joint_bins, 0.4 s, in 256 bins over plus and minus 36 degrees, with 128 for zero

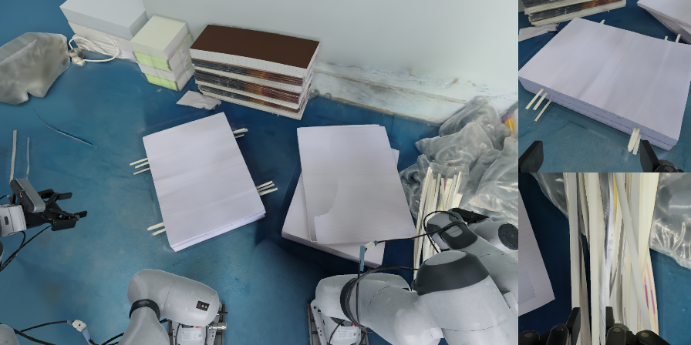R joints 2 -16 -73 -155 -12 158 -41, 207 -655 139, 23 -7 -97, -33 -94 -1, 27. L joints -17 -58 72 -128 8 104 85, 274 594 368, 52 -50 -69, -70 -72 0, 89. Camera -86 21 1237, 47 0 -88, -1 -100 -1

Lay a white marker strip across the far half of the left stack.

220 136 42 131 147 144 117 77 128 128 128 128 128 128 128 255
